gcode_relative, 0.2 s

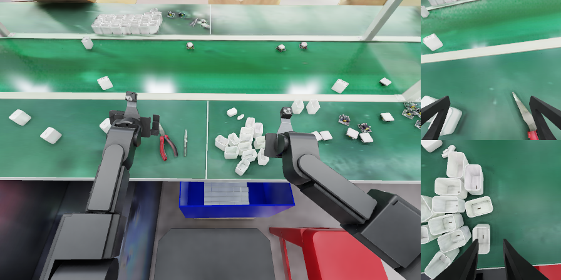R 491 -180 93, 44 -3 -90, -8 -100 -1, 30. L 605 264 101, 83 8 -55, -2 -99 -16, 99. Base. Camera 216 26 621, 49 -1 -87, 0 -100 0

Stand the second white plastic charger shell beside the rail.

T1 G91 G1 X-2.6 Y3.0 Z-17.5 A-0.2 B0.1 C0.2 S31.3
